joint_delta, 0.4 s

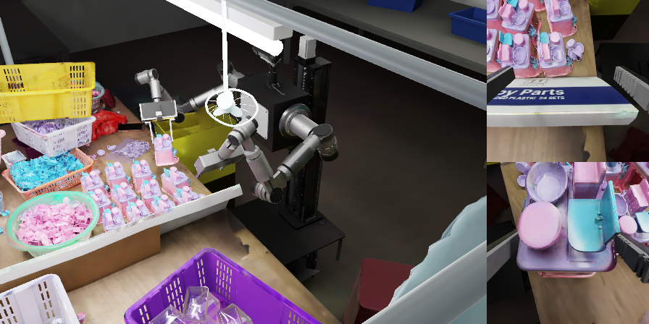R joints 156 -73 -88 -86 65 127 -35, 520 -220 173, 21 63 -75, 95 -32 0, 77. L joints -158 -79 102 -94 -80 126 25, 518 237 275, 0 -62 -79, -100 0 0, 92. Torso joints 444. Base. Camera 1144 1496 1278, -43 -70 -56, -85 52 0

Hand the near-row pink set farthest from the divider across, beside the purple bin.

R542489496533507519500459 B500500500
